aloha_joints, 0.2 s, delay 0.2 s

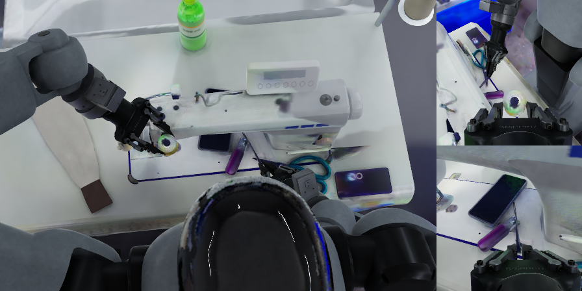R joints -95 36 -12 137 48 -22 41, 249 -101 49, 61 31 -73, 32 -94 -12, 9. L joints 104 38 -55 -121 -54 -7 56, 265 107 266, -28 -51 -81, -82 56 -7, 38. Camera -5 31 1259, 25 -3 -97, -10 -99 0
[1.821, 0.658, -0.959, -2.110, -0.951, -0.127, 0.972, 0.37, -1.658, 0.622, -0.210, 2.390, 0.833, -0.385, 0.717, 0.09]

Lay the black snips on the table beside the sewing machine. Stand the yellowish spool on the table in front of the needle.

[1.734, 0.560, -0.873, -2.206, -0.898, -0.062, 0.941, 0.00, -1.611, 0.572, -0.256, 2.395, 0.840, -0.381, 0.688, 0.00]
